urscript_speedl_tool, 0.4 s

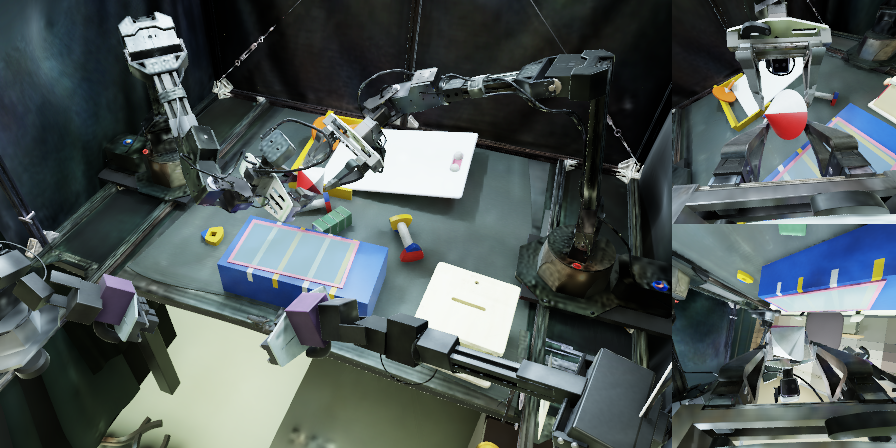R -37 603 784, -73 50 -46, 61 18 -77, 62. L -65 622 768, 67 43 60, 59 17 -79, 50. Camera 800, 0 68 73, 100 0 0

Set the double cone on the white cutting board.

speedl(in_tool([0.000, 0.001, 0.000, 0.01, -0.01, -0.01]), a=5) # right
rq_move(167) # right
speedl(in_tool([0.000, 0.000, 0.000, 0.00, 0.00, 0.00]), a=5) # left
rq_move(224) # left
